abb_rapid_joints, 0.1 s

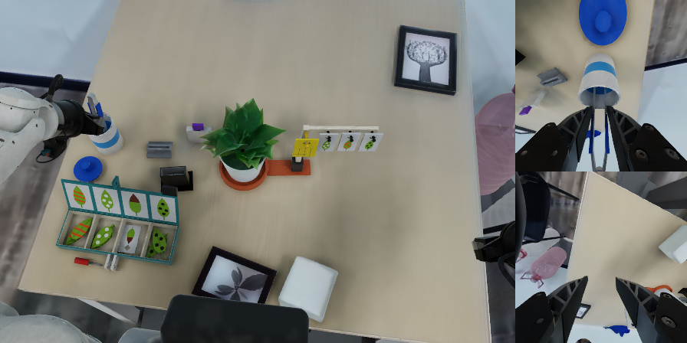R joints -63 35 43 -121 -88 -39 -19, 310 -400 217, 32 12 -94, -34 94 1, 43. L joints 4 -17 19 -79 98 -31 12, 529 413 115, 56 -16 -81, 28 96 1, 22. Camera 20 -25 988, 43 6 -90, 13 -99 0
T_ROB_R: MoveAbsJ [-63.4,35.1,43.4,-121.4,-87.7,-39.4,-18.9], vmax, fine, tool0;
T_ROB_R: g_MoveTo 43.1;
T_ROB_L: MoveAbsJ [3.5,-16.8,18.5,-79.0,97.6,-30.8,11.8], vmax, fine, tool0;
T_ROB_L: g_MoveTo 22.3;

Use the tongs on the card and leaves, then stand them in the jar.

T_ROB_R: g_MoveTo 42.3;
T_ROB_L: MoveAbsJ [4.1,-17.1,18.8,-78.7,97.5,-30.1,11.7], vmax, fine, tool0;
T_ROB_L: g_MoveTo 20.6;
